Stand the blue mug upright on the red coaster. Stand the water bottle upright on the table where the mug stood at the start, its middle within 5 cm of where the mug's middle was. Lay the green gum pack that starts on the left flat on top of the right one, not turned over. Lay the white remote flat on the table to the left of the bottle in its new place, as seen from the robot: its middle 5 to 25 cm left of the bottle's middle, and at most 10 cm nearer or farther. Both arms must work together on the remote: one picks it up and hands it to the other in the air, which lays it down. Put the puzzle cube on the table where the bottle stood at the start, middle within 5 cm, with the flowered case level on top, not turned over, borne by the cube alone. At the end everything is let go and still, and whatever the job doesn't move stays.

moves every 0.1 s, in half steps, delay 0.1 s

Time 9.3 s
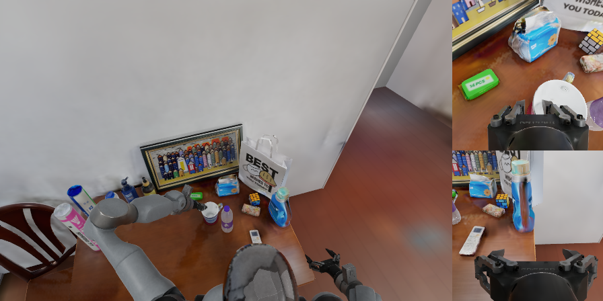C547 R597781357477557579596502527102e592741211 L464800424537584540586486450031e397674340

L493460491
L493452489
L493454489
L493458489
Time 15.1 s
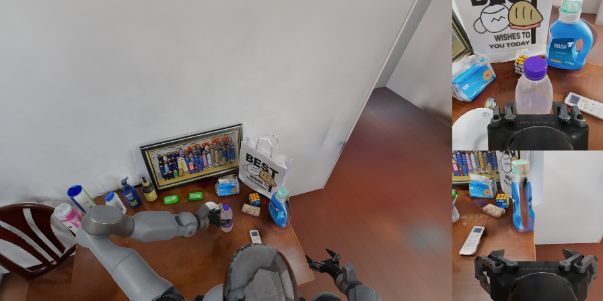C547 R597781357477557579596502527102e592741211 L497785403559565548564499423061e392675335

L506480501e490502488
L502494498e493508493
L502494500
L502494500
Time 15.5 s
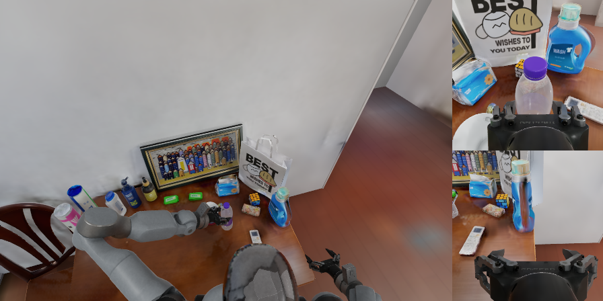C547 R597781357477557579596502527102e592741211 L497782404559565548564500423061e391674333

L502496500
L502496500
L502496500
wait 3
L485488494
L472480486
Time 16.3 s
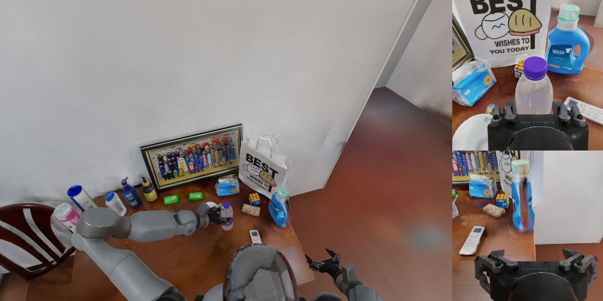C547 R597781357477557579596502527102e592741211 L497781403559564548564500423061e390674331

L453490473
L443500462
L448506466
L447506476
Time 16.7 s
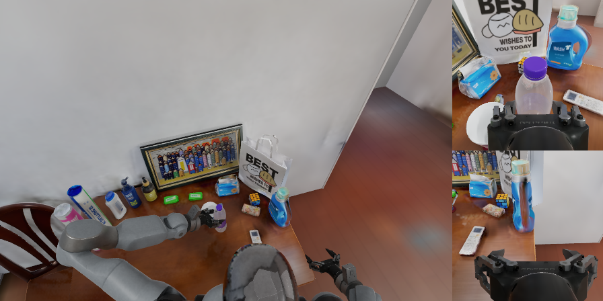C547 R597781357477557579596502527102e592741211 L486779398559564549564500423061e381675318

L438506479
L426508481
L455504492
L453504503
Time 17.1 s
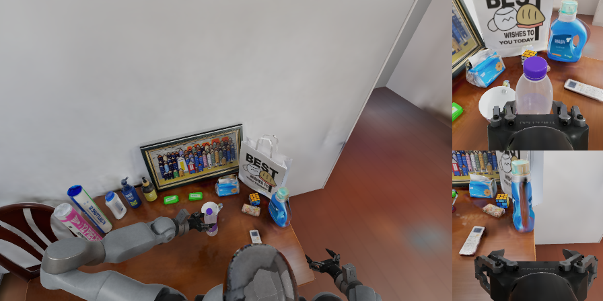C547 R597781357477557579596502527102e592741211 L476780394559564548563500423061e376679307

L440504508
L419510515
L448506511e489524462
L451504517e493520475
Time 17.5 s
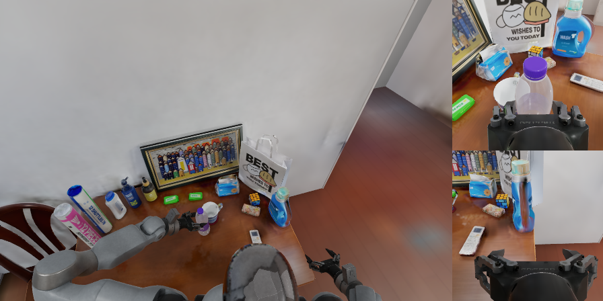C547 R597781357477557579596502527102e592741211 L465780396560564548563500422061e373683298

L444502522
L423506533
L448502523
L454500528
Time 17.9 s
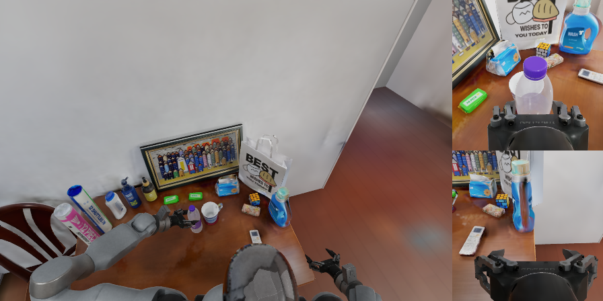C547 R597781357477557579596502527102e592741211 L454780400560564548563500423061e372685295

L449500533
L433500547
L435508547
L437514548
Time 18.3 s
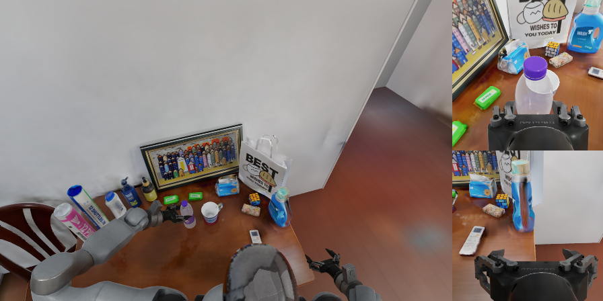C547 R597781357477557579596502527102e592741211 L445780406560564548563499422061e373684297

L455514532
L469526522
L482538514
L485540508
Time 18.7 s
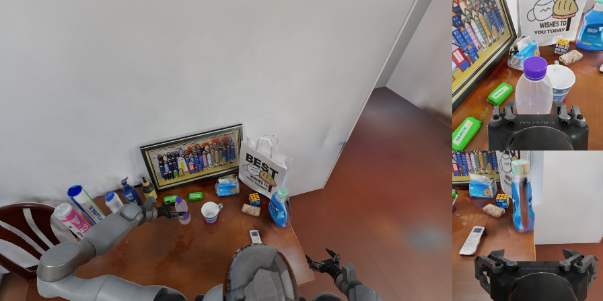C547 R597781357477557579596502527102e592741211 L437785413560564549563500423061e375681304

L490532503
L498518502
L498512502
L500506502500500500527
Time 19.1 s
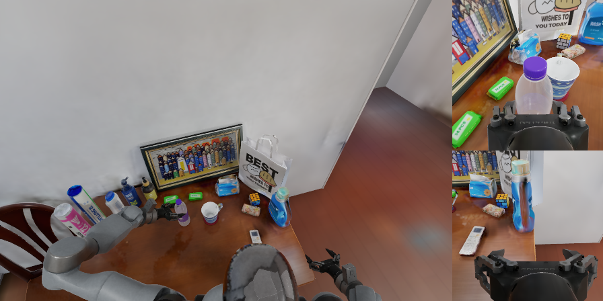C547 R597781357477557579596502527102e592741211 L436789413559564548563500423061e376681308

L498502502500500500527
L498502502500498500522
L496506497498498502507
L499506496
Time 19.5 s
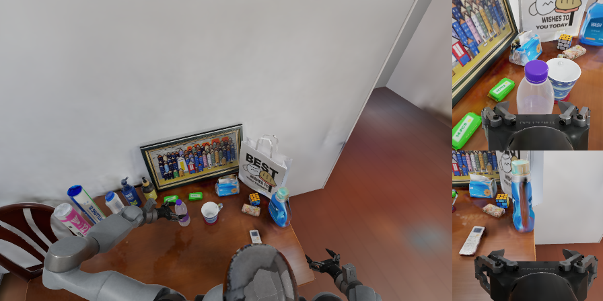C547 R597781357477557579596502527102e592741211 L436788414559564549564500423087e376681308

L499504496
L498504498
L489492490
L480480483
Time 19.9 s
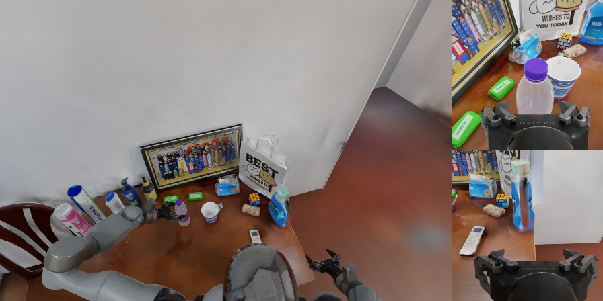C547 R597781357477557579596502527102e592741211 L435789413559564549564500423087e376681307

L469462473
L462450466
L464450471
L471456476
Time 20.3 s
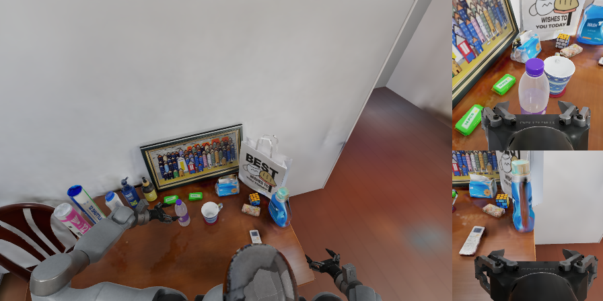C547 R597781357477557579596502527102e592741211 L428781407559565548564500423087e372685294

L486472488
L498486500
L502496500
hold
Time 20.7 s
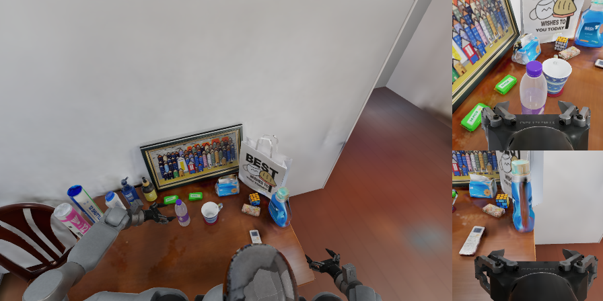C547 R597781357477557579596502527102e592741211 L426777405559565549564500423087e371690286

hold
L482510512499506510483
L464522523495510521483
L450534539492512529487
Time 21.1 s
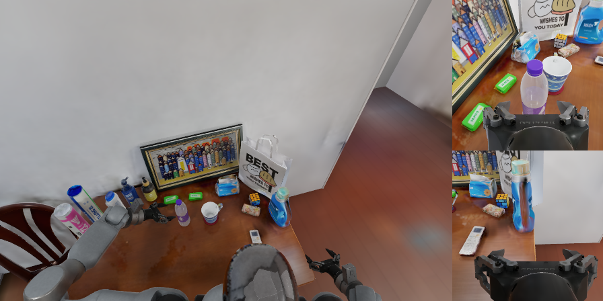C547 R597781357477557579596502527102e592741211 L423778407556569546561503421074e372686292

L449542543489514533500
L464528527493508521500
L473526533493508519500
L473538545490512527500
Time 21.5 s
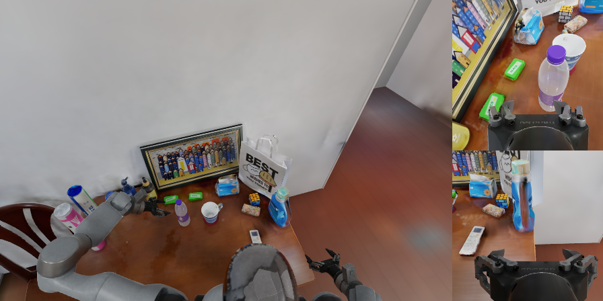C547 R597781357477557579596502527102e592741211 L417784413547579538554508416071e376677307

L484520540495508521500
L484522540495508521500
L483538550490512527500
L494522544495510520500
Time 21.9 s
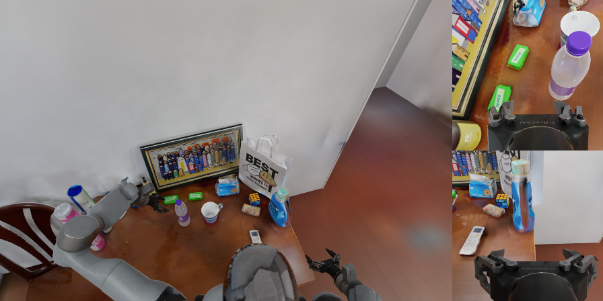C547 R597781357477557579596502527102e592741211 L414790421536588530545511412071e385672323

L486520544495508521500
L479534551492510529500
L494518546495508520500e546512557
L482518544495508521500
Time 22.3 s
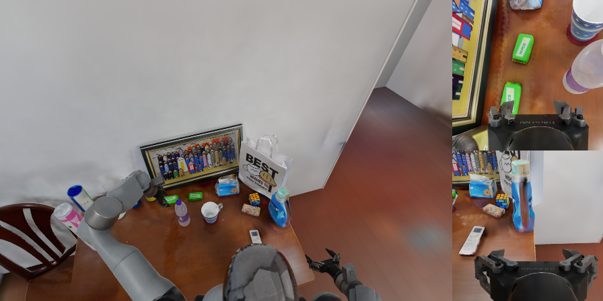C547 R597781357477557579596502527102e592741211 L413795431523594523536514408071e397672339

L477526549492510527500
L494516546495510520500
L482516538497506518500
L479522533495506518500
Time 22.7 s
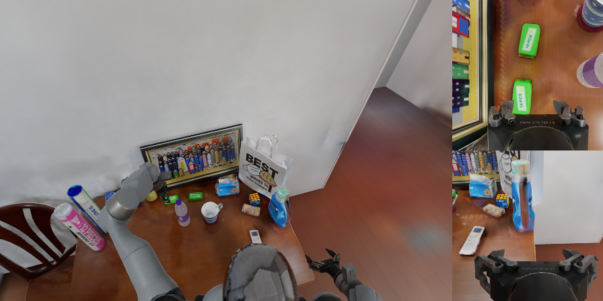C547 R597781357477557579596502527102e592741211 L411798439511598518528514405071e407676349

L493522533495508518500
L486516528498506514500
L490508517499502508500
L491510509499502506500
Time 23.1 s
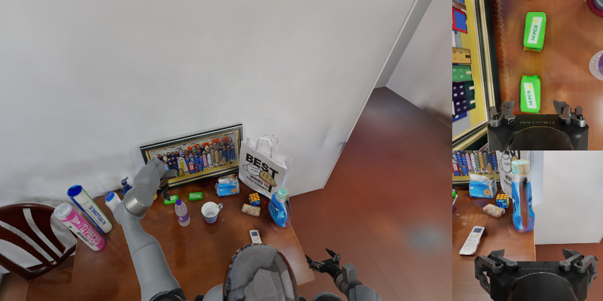C547 R597781357477557579596502527102e592741211 L409802444502599515522514403071e415681355

L495514507
L497516504497502504500
L497514504
L499510506
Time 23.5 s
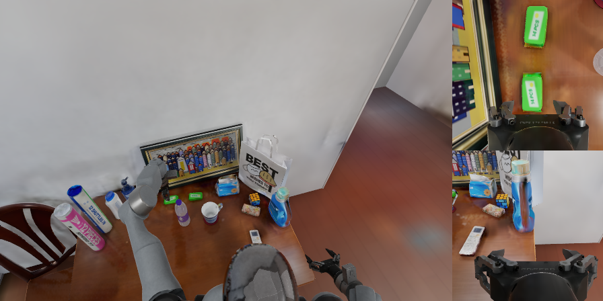C547 R597781357477557579596502527102e592741211 L408804445499599514521514403071e418684357

L499512504500500502500
L501512506499502504500
L501510504
L498504502
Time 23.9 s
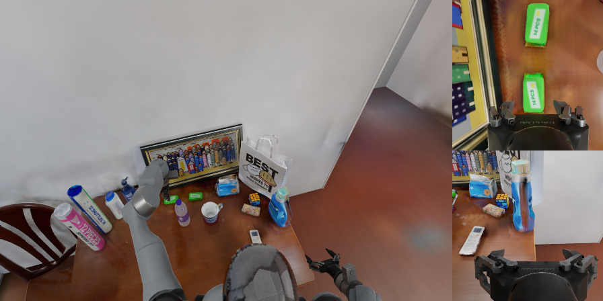C547 R597781357477557579596502527102e592741211 L408806446498599514520514403071e419686358

hold
hold
hold
hold
hold
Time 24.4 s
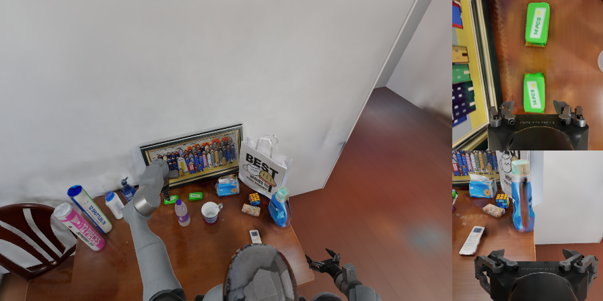C547 R597781357477557579596502527102e592741211 L408807446497599514520514403071e420687358

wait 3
L502520502
L501540504
L503554505
L499552508
